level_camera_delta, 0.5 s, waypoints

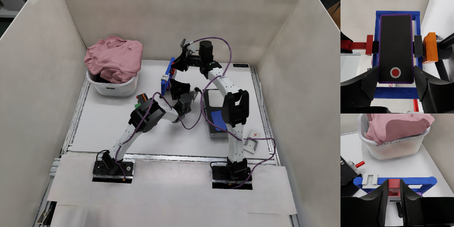R 34 743 724, -94 18 29, 29 0 96, 20. L 32 854 672, -21 -1 98, 2 100 2, 68. Camera 988, 2 87 48, 100 -2 0

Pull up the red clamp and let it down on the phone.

R500500500500500500480 L500504500500500501483
